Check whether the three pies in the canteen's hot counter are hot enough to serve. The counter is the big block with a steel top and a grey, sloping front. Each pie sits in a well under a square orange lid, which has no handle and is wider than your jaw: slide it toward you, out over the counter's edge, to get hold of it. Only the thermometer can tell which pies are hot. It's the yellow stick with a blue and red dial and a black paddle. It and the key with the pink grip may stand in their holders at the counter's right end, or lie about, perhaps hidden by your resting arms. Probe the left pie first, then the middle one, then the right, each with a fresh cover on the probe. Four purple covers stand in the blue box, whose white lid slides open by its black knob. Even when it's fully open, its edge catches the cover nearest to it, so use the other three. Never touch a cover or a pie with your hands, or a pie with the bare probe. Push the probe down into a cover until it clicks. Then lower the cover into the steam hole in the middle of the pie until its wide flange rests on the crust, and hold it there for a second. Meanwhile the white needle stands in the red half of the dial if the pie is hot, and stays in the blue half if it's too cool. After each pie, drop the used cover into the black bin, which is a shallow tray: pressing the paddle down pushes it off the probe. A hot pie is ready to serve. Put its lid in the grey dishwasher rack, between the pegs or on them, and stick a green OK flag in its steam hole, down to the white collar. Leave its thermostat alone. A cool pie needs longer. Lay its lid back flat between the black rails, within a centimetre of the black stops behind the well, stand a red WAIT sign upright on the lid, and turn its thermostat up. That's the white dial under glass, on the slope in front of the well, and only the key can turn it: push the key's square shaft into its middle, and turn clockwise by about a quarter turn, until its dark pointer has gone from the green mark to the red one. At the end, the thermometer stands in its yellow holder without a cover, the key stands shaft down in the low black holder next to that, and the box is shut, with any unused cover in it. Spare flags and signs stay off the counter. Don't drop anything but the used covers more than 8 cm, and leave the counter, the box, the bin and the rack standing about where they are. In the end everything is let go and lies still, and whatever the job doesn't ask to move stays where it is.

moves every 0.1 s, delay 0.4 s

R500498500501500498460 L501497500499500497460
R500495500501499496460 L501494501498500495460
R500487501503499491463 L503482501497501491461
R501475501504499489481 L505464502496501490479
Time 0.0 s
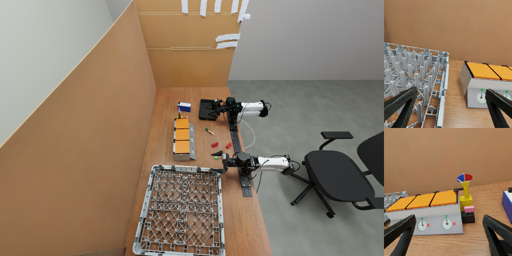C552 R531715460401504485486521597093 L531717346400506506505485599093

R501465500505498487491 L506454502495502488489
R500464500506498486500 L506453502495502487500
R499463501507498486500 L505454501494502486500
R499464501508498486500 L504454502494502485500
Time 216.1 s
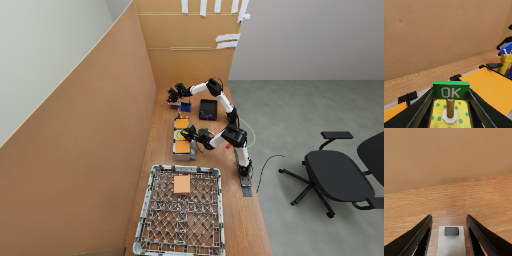C552 R440735521415550514516499599047 L480724414414507550551499586043

L504534497495499491490
L505537497494499491490
L505539497494499490490
L505539496494499490490
L505538496494499491490
L505537497494499491490
L505538497494499490490
L505538497494499490490
L505537496494499491490
L505537497494499491490
L505537497494499491490
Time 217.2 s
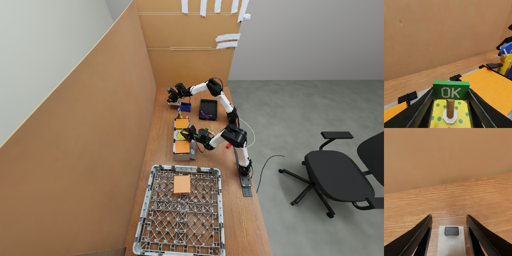C552 R440735521415550514516499599047 L480724414414507550551499586043

L505537497494499491490
L505537497494499491490
R500502503500502501500 L502522499496500494490
R501504505501503501500 L500507501499500497490
R501505508502504501500 L498494503501500501490
R501509509502504501500 L498496503
R502513508501504501500 L498497503
R501515506501503501500 L498497503501500500525
R501515505 L498497503501500500525
R499507504 L498497503501500500522
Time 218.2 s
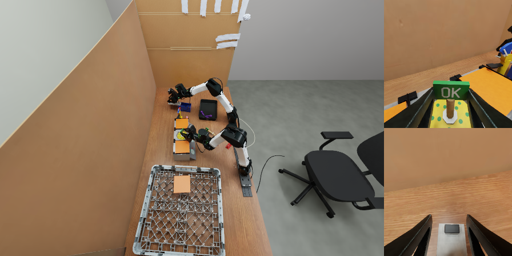C552 R441738521415550515517499599047 L480724414414507550551499586043

R499500504 L498497503
R499495504501502502471 L505493499
R498494504502502502471 L512489495
R499494504502502502486 L523487488500501501500
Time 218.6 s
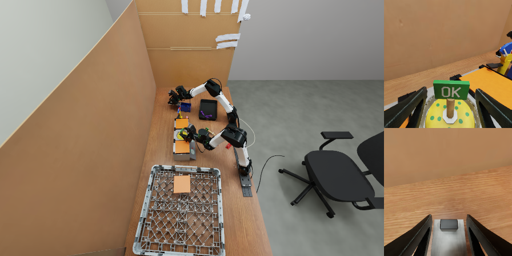C552 R441744522415551516518500598047 L480724414414507550551499586067

R498494504502502502500 L532483482499502501500
R504480501503500504500 L534484487497507502470
R509466498504499507500 L533489492495512502470
R510466498504499506506 L523495496495510502484
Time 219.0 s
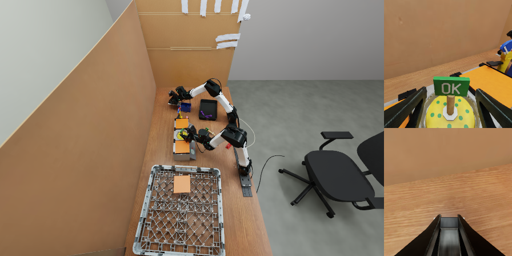C552 R441745522415551516518500598022 L482726413414510550551500586067

R518467498504499506500 L528498498493514502500
R525468496504499506500 L534499498491518502500
R532469494504499506500 L541499497490522502500
R533470495504499506500 L544497499490524503500
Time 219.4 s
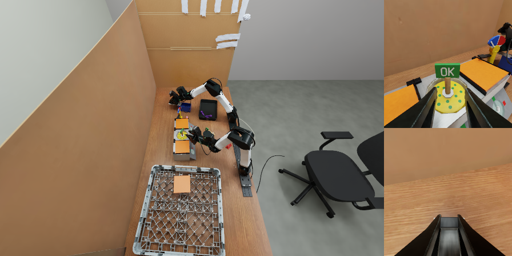C552 R444745521415550516519500598022 L491725409418513556557502582038

R533471494504499506500 L546499501489526504500
R533471494504499505500 L547499501489526504500
R527472496504499505500 L547500500490526505500
R521472497504499506500 L547499500490527506500
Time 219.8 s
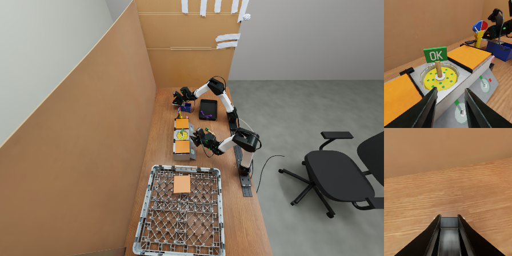C552 R455745519415550516519500598022 L501728408430523568570507571038

R510472500504499506500 L543493501491527507500
R503472501504499506500 L539486503492527510500
R498471502504499506500 L538485503493527511500
R498471502504499506500 L538487503493527511500
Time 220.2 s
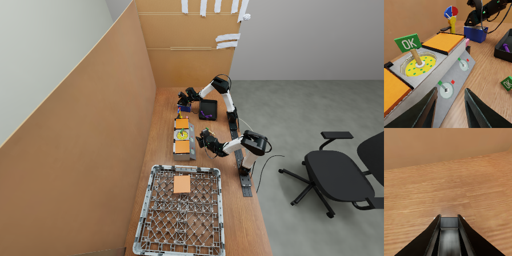C552 R466745517416551516519500598022 L514732407449534579586512550038

R498471502504499506519 L536487502493526511500
R498471502504499506519 L535487502494526512500
R498471502504499506510 L534487502495526512500
R497476500504499506500 L534488503495527512500
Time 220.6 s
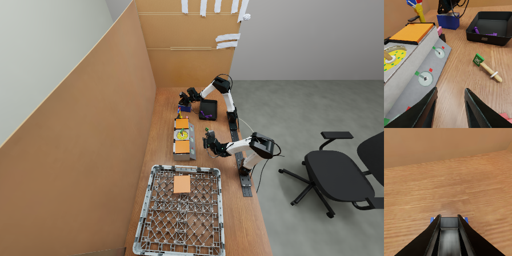C552 R467745517415551516519500598022 L528735406472546584596512525038

R494473501503499505500 L534490503495527512500
R493471502502499503500 L535491505496527512500
R493465501501501502500 L535494505496527511500
R491453501502502504500 L535497504495527509500
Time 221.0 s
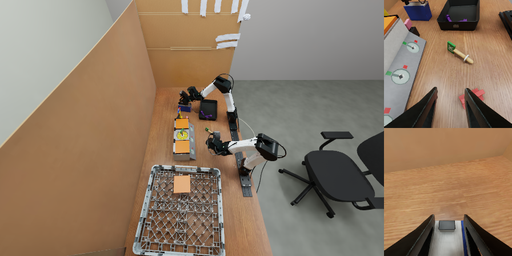C552 R467738517413546517519498598040 L541738404493557582599510501038

R492457498499503503500 L534498503495527508500
R493466494496504500500 L534500502494526508500
R496477491491507496500 L533504502494525507500
R497481487487509494500 L533506501494524507500
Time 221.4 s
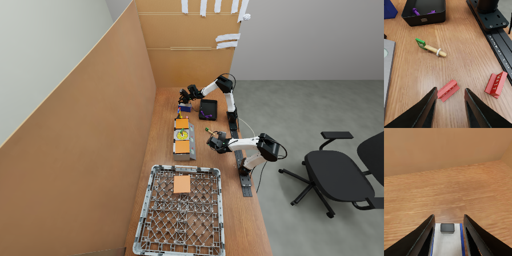C552 R467733517414548517518499598040 L555740403515565575596509474038

R497479486486511495500 L529515501494519505500
R496476488485512496500 L527523500495515504500
R494477492489510498500 L520522498496510501500
R494487492488510496500 L516522497497505500500
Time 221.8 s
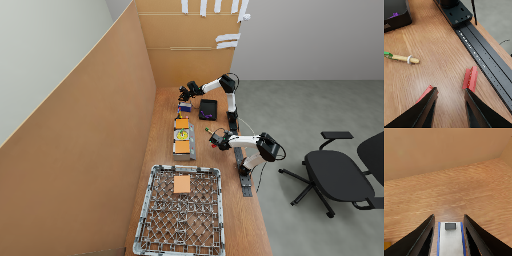C552 R469729514419557515522506597040 L567742403532571562586506449038

R496497490486511492500 L511520500499503500500
R496497485483511491500 L510514500
R494496482481511491500 L510509497
R494499481480512489500 L507504497
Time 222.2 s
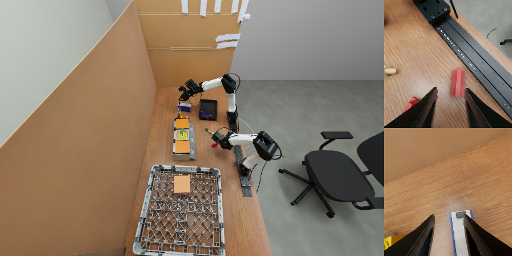C552 R471726511427567513532517593040 L573748404537575555579506439038

R495501481479512488500 L507503498
R495502480479512489500 L507503498
R495502480479512489500 L507503498
R495503479480512489500 L507503498
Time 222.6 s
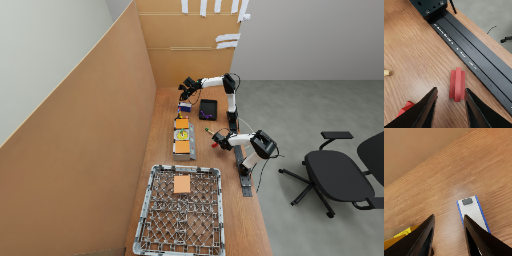C552 R474724506438578507545528585040 L574751404538575555578507437038

R495505479480512489500 L506503498
R495507478480512488500 L505501498
R496508479479512488500 L502500499
R496510481479512488500 L502500499
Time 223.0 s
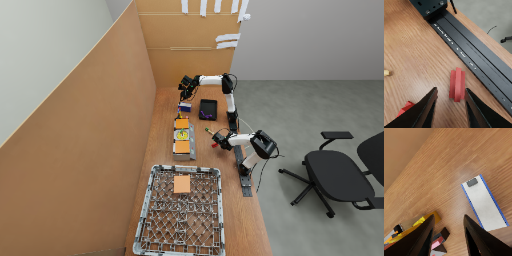C552 R477723501450587497559537572040 L574751404538575554578506437038

R498511484479513488500 L502500499
R498512484480513487500 L502500499
R499513482480512487500 L502500499
R499514481479512487500 L502500499
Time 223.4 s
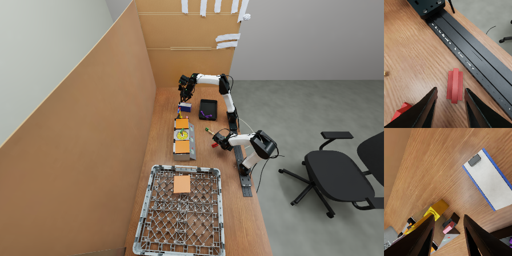C552 R479723496462591484572540556040 L575751404538575554578505437038

R499515481479512487500 L502500499
R499515482479512486500
R500515482479513486500
R500515483479513486500
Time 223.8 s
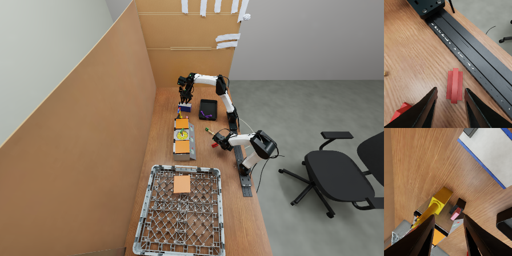C552 R481725490472591470583539540040 L575752404539575554578505437038

R501515482479513486500
R503518481479512484500
R506521480478512483500 L500498501
R507522479478512482500
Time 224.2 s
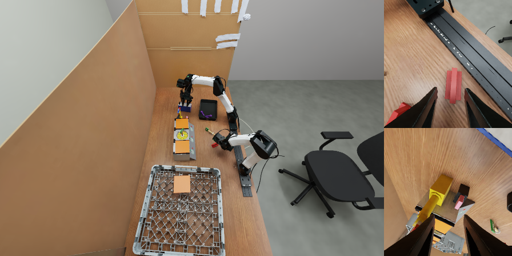C552 R483727485480587455592533523040 L575752403539575554578505437038

R508522479478512481500
R507525480481510484500
R504526483486507487500
R503525486490505489500
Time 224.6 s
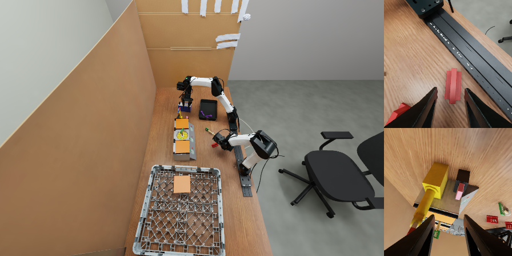C552 R485730480485579440597523507040 L575752403539575553578505437038

R500522489492504492500
R500520490494503493500
R500520491495502494500
R499520491496501494500
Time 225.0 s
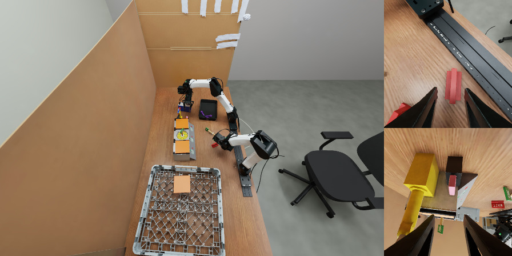C552 R488734475489571431599512497040 L575752404539575554578505437038

R500521491497500495500
R499522491497500495500
R501521491497500494500
R500518491497500495500
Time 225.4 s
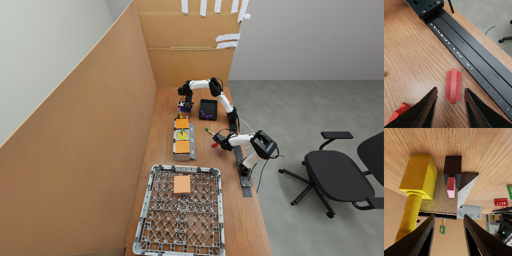C552 R488736474488569429599510494040 L575752404539575554578505437038

R500517491498500495500
R500516492498500495500
R501514492498500495500
R500513492498499495500
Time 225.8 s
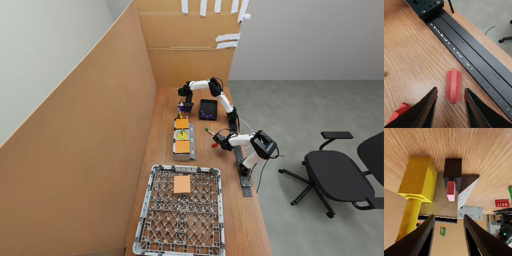C552 R488738474488569429599511493040 L575752404539575554578505437038

R500513492498499495500
R500512493498499496500
R499513493498499496500
R499513493498499496500
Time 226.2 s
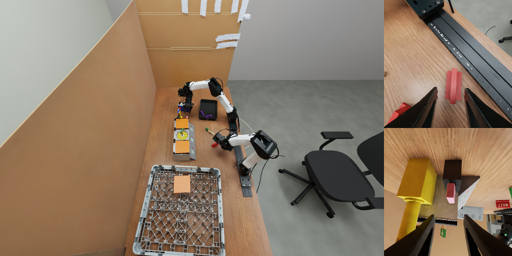C552 R488739474488569429599510493040 L575752404539575554578505437038

R499512493498499496500
R499513493498499496500
R499512493498499496500
R499512493498499496500
R499513493498499496500
R499513493498499496500
R499513493498499496500
R499513493498499496500
R499513493498499496500
R499510494498500497500
R499505496
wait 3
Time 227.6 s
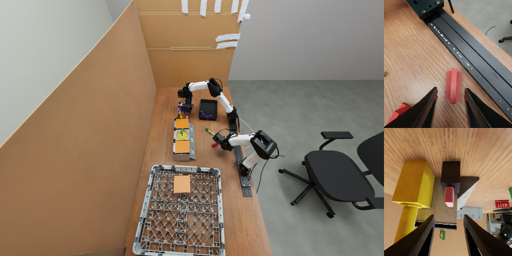C552 R488742472491569428600507494040 L575752404539575554578505437038

R500512497499499498500 L502503501499501499500
R500523495498498496500 L504506501498501498500
R501525494497497496500 L504509502497502498500
R501520494498497498500 L504511502497502498500
R500500500500500500500 L500500500500500500500
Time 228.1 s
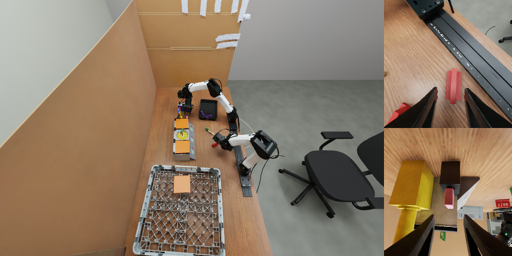C552 R488742472490568428600507493040 L575752404539575554577505437038

R500500500 L500500500500500500500
hold
hold
hold
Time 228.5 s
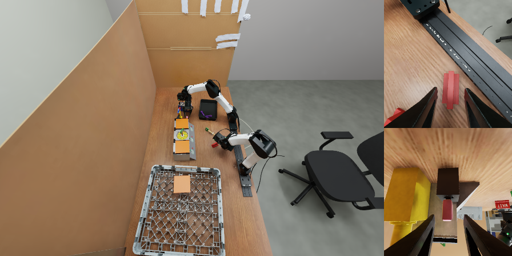C552 R488746471494567426600503494040 L577753404541575552576503435038

R502504502503501499460 L495490501502499500487
R503507503506502497460 L490479502504499501487
R503508502510505496486 L487473502505498503493
R504509502514507494490 L484471501506498505500
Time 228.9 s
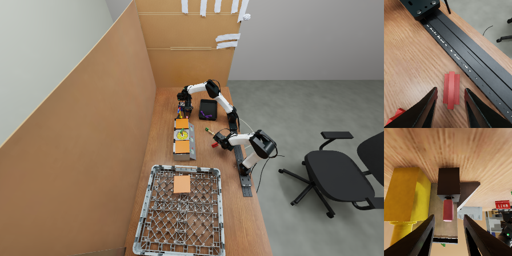C552 R488746471494567426600503494040 L577752404540575552576504435038

R504510501519509493490 L492491497503498503500
R503512501522510492490 L499509497500499502500
R503514502524511491490 L504519498
R503516503524513490490 L507524497497499499500
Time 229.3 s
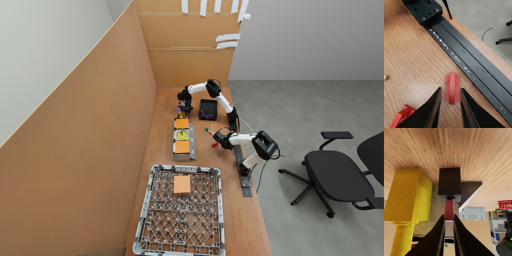C552 R488746470490569428599503489011 L576746404540574554577504437025

R503517504525513490490 L506520496496499498500
R502518504526514490490 L506515494495499497500
R502519504525514490490 L504511494496499498500
R502520505524514490490 L503510495497500499500
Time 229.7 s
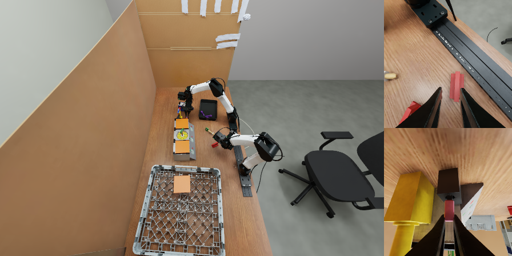C552 R488746469486580442598502479011 L575748405537573557577510437025

R502520505520512492490 L503510495497500499500
R502520504517510493490 L503510495497500499500
R502520504513507494490 L503510494496500499500
R502520504510504495490 L503510494496500499500
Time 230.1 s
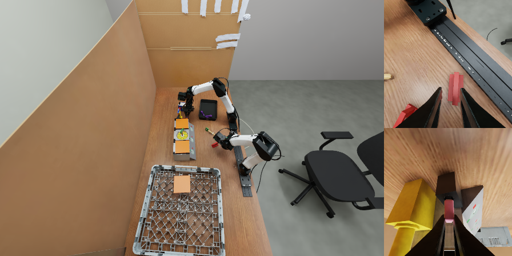C552 R488746469485590459595501469011 L575749405538573557578508438025

R502520504509502495490 L503510494496500499500
R502520504508501496490 L503510494496500499500
R502520504508501496490 L503510494497500499500
R502520504508500496490 L503510494497500499500
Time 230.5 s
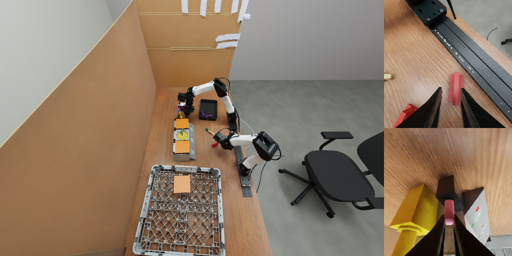C552 R488747469485593467592501462011 L575749405538573557578508438025

R502520504508500496490 L502508495497500499500
R502520504508500496490 L501507496
R504514503508500497490 L501506497
R506507503507501497490 L501506497
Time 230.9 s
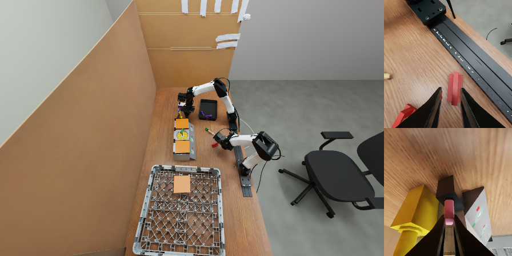C552 R488747469485593467592501461011 L576750404538574556578507438025

R508498504507502499490 L501506497
R510488506506502500490 L501506497
R518485506506501500490 L501506497
R523482506505499501490 L501506497
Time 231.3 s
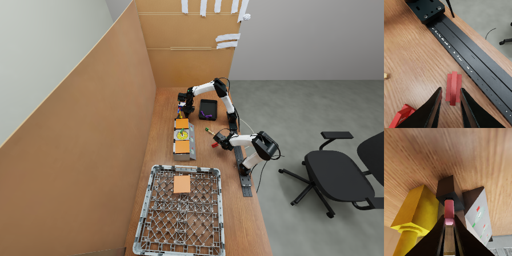C552 R488747469485593468592501460011 L576750404539574556578506438025

R518485507502497501490 L501505497
R512488507499495501490 L500503498
R506494506494491501490
R503499507489489501490
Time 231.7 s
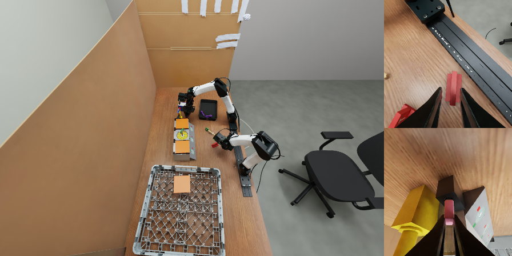C552 R488747469483593468591503459011 L576751404539574555578506438025

R500504506484486502490
R497511505482485502490
R495511503482485504490
R494509501483485505490
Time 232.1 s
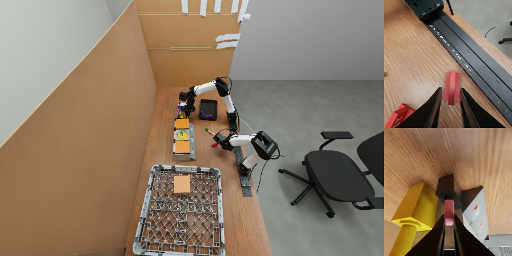C552 R489745469483591462594503465011 L576751404539574554578505438025

R494510499488487505490
R494511500492490505490
R498509496500494503524
R500507493506497502524
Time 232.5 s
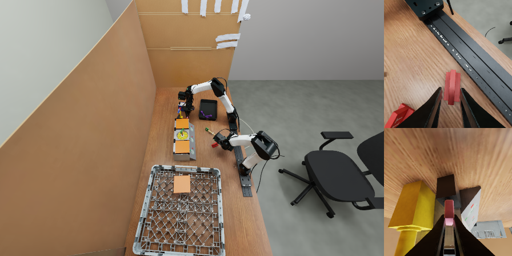C552 R489747471489582443597497476011 L576751404539575554578505438025

R502508492512502498517
R504505497516507495500
R501498504521512496500
R500492508523514497500
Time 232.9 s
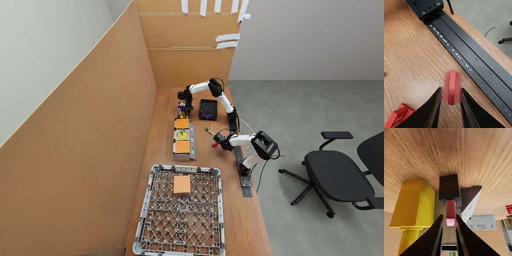C552 R487749471489578439598500482034 L576751404539575554578505438025

R501493508523515496500
R501496509522515495500
R500493509518513497500
R499489509514510499500
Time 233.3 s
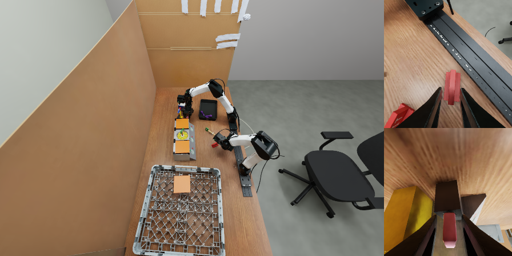C552 R488753468490587452597498476034 L576751404539575554578505438025

R499488509510507501500
R499488509507505502500
R499488509506503503500
R500488508505502503500
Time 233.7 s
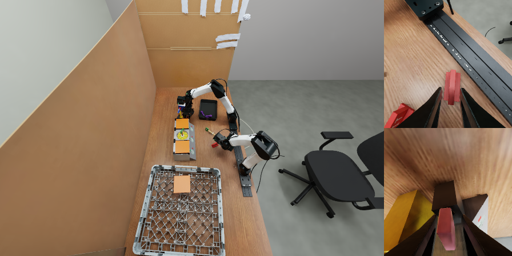C552 R488753467490593466594497465034 L576751404539575554578505438025

R500488507505501503500
R500488507505501503500
R499488507505501503500
R500488507505501503500
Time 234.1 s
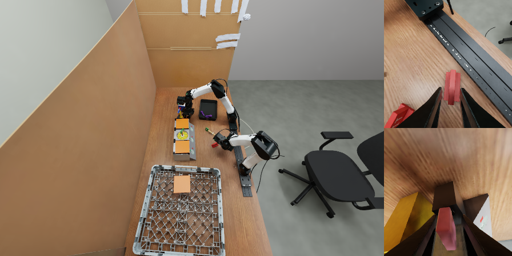C552 R488753467490594468593497462034 L576751404539575554578505438025

R500488507505501503500
R500488507505501503500
R499488507505501503500
R499488507505500503500
R499490505504500503500
R499492504503500502500
R500492504502500502500
R499492503502500502500
R499492503502500502500
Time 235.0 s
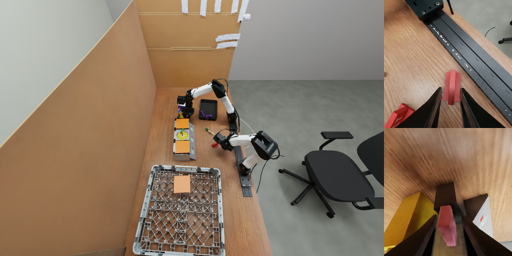C552 R488752468489595470592499461034 L576751404539575554578505438025

R499492503502500502500
R499492503502500502500
R499492503502500502500
R499493503
R500495502
R500498502
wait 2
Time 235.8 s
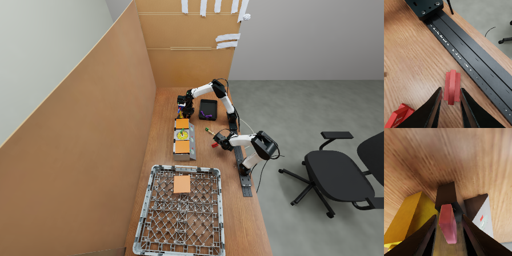C552 R488751468488595471592500461034 L576751404539575554578505438025

hold
R500500500
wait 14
R498501501497498500500 L501504501499502500500
R498502502494497500500 L502508501499503501500
R498503503490493501500 L502509502499503501500
R501506503485491501500 L503508503499504501500
R502509503485491501500 L504512504497503499500
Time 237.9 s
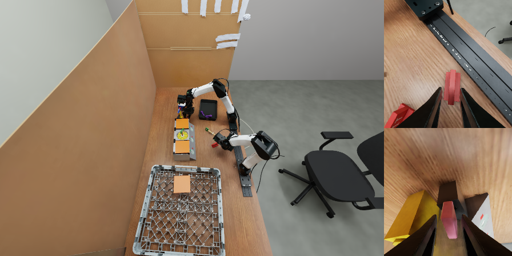C552 R487750469487595472592501461034 L576752403539575554578505437025

R501510500486491501500 L504515505497503498500
R500508497490493501500 L504517506497502498500
R499507497493495501500 L504517506497502499500
R500507498495497499500 L503510504
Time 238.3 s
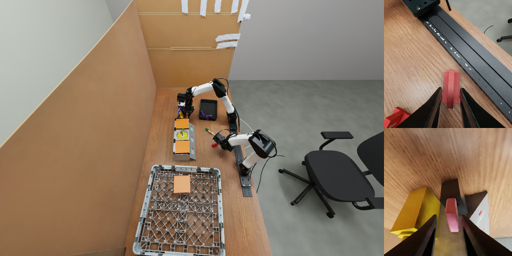C552 R487749471487592464594500467034 L577755404541576551576503435025

R500508499496499499500 L502505501
R500509500496499499466 L501501501499500499475
R500509500496500498466 L501500502499500499475
R500510501496500498489 L500500502500499499492
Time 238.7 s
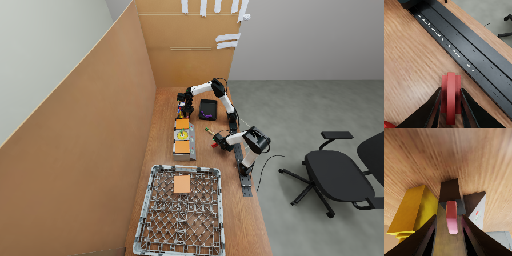C552 R487749470488590458596500472034 L578761405544576548574500432025

R498510501497500499490 L500500502500499500492
R498510501497500499490 L501500502499500499492
R498510501497500499490
R498510501497500499490
